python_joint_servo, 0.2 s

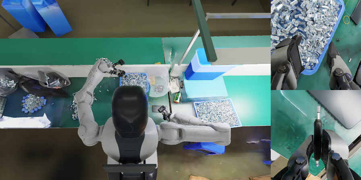R joints -66 14 13 -133 -31 10 16, 184 -320 59, 30 25 -92, 63 -78 0, 11. L joints 14 -65 -29 -53 -8 -33 -72, 539 64 238, -1 -73 -68, -76 -44 48, 34. Camera -45 -31 1319, 37 0 -93, -1 -100 0
right.servo_j([-1.156, 0.244, 0.227, -2.328, -0.540, 0.176, 0.271])
right.gripper.move(0.011)
left.servo_j([0.247, -1.141, -0.501, -0.925, -0.147, -0.575, -1.253])
left.gripper.move(0.034)

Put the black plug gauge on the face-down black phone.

right.servo_j([-1.129, 0.188, 0.277, -2.300, -0.538, 0.148, 0.340])
right.gripper.move(0.000)
